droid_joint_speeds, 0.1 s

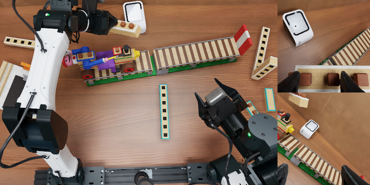R joints 22 28 47 -38 -2 -30, 214 -158 340, 89 37 -27, 46 -75 48, 57. L joints -5 108 106 -49 31 2, 472 109 280, 47 -58 -66, -46 -80 38, 45. Camera 22 33 910, 31 -2 -95, -3 -100 1

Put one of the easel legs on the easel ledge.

[0.40, -0.25, -0.38, 0.26, 0.05, 0.37, 0.44, -0.13, -0.37, -0.48, 0.05, 0.22, -0.07, 1.00]
